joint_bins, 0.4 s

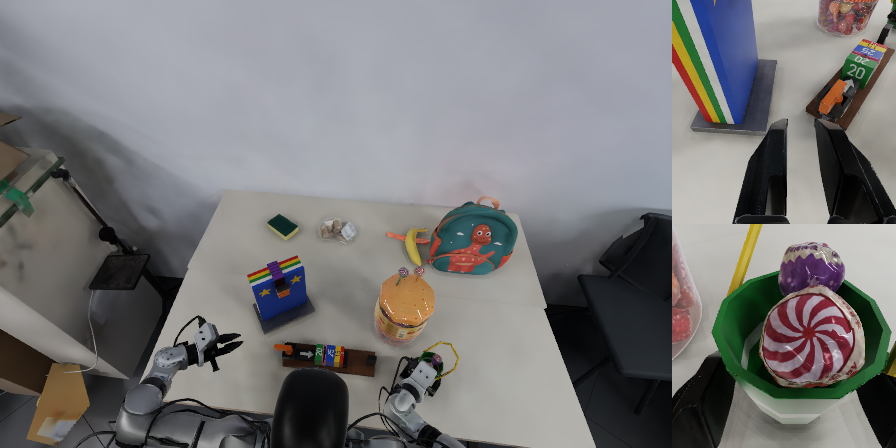R joints -11 -64 50 -20 64 -30 -77, 254 -297 33, 73 -58 -37, -62 -78 1, 62. L joints -50 106 -88 3 -91 -40 -56, 250 228 127, 52 -78 -36, -83 -56 3, 15. Camera -78 -38 1030, 64 3 -77, 8 -100 3

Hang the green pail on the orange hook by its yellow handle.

170 62 125 83 125 97 167 67 128 128 128 128 128 128 128 47
